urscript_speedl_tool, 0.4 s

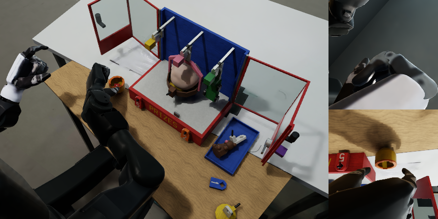R -185 752 589, 44 77 47, -73 0 69, 66, tips -23 94 167, -25 178 179, -27 98 112, -47 103 114, -63 103 107. L -327 574 521, 79 -55 -25, -7 -50 87, 65, tips 48 97 159, 49 182 162, 42 111 102, 62 113 95, 78 117 89. Camera 821, 0 84 54, 100 0 0

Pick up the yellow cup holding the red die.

speedl(in_tool([0.001, -0.005, 0.059, 0.01, 0.01, 0.02]), a=5) # right
rq_move(1) # right
set_thumb([0.000, 0.000, 0.000]) # right
set_index([0.000, 0.000, 0.000]) # right
set_middle([0.000, 0.000, 0.000]) # right
set_ring([0.000, 0.000, 0.000]) # right
set_little([0.000, 0.000, 0.000]) # right
speedl(in_tool([0.000, 0.000, 0.000, 0.00, 0.00, 0.00]), a=5) # left
rq_move(6) # left
set_thumb([0.000, 0.000, 0.000]) # left
set_index([0.000, 0.000, 0.000]) # left
set_middle([0.000, 0.000, 0.000]) # left
set_ring([0.000, 0.000, 0.000]) # left
set_little([0.000, 0.000, 0.000]) # left
